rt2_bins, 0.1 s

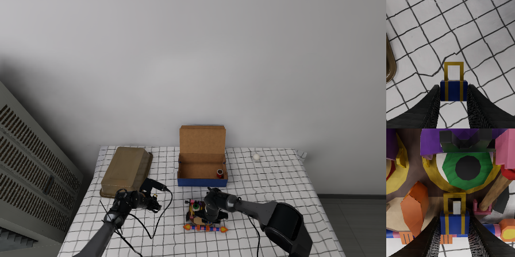R 192 -28 40, -9 1 -100, -5 -100 0, 26. L 251 237 125, 35 -15 -93, -40 -92 0, 25. Camera -67 48 936, 69 1 -73, 1 -100 0

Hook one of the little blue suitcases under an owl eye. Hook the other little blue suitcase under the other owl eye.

0 128 128 128 128 128 128 200 128 128 128 128 128 128 203
